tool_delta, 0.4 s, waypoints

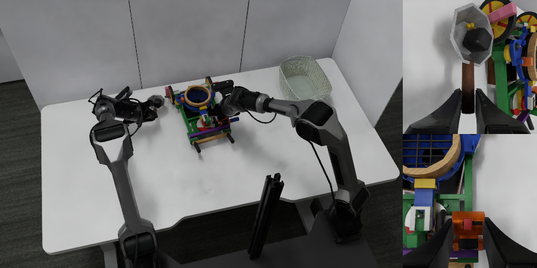R 78 1136 910, -17 87 47, 94 0 33, 32. L -174 1168 917, 61 70 37, 71 -69 13, 14. Camera 1231, 0 81 58, 100 0 0

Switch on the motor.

R502503502500501501501 L500500500500500500486
